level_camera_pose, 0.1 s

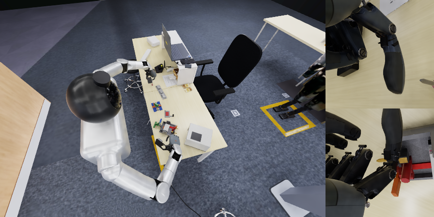R 34 1010 334, -34 94 2, 6 0 100, 38, tips 22 90 51, 6 152 133, -22 87 78, -43 102 82, -63 120 75. L -143 986 1046, -49 87 5, -86 -47 -17, 31, tips 20 -59 61, 15 -136 136, -18 -101 59, -38 -117 63, -56 -130 67. Camera 1081, 0 83 56, 100 0 0
R509753334466594502506500600038t500500500i500500500m500500500r500500500l500500500 L464746511451587505414453483031t500500500i500500500m500500500r500500500l500500500

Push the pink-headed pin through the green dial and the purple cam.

R509752334466594502506500600040 L464747512451587505414452482027
